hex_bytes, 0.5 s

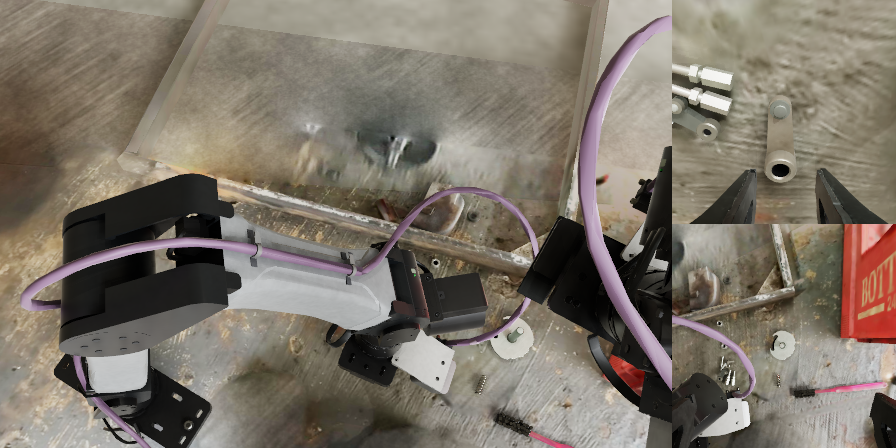R 231 477 159, 22 88 42, 86 2 -50, 90. L 50 766 169, -1 100 -1, -39 -1 -92, 29. Camera 796, 0 91 42, 100 0 0

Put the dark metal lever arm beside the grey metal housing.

80080080080080080000080380087A800800800AF5
